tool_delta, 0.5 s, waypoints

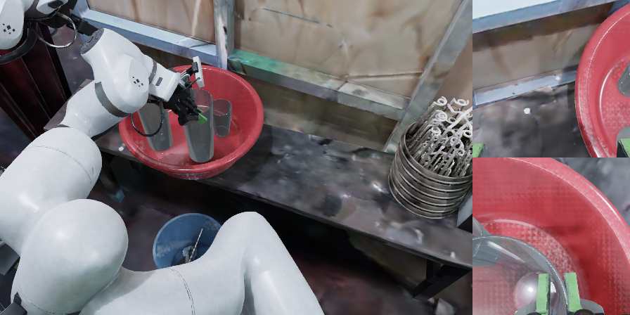R -96 742 674, 56 81 14, 20 4 -98, 9. L -393 621 876, 35 79 50, 81 1 -58, 86. Camera 982, 0 81 59, 100 0 0

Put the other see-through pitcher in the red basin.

R493499508501500501534
